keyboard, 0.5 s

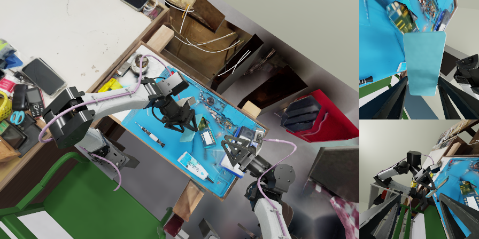R 150 744 113, -77 1 64, 31 88 35, 72. L 33 835 171, 57 64 -51, 72 -69 -7, 57. Camera 963, 0 97 24, 100 0 0

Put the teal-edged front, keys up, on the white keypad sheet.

L> d15 r17 s16 i1 e5 l18 x3
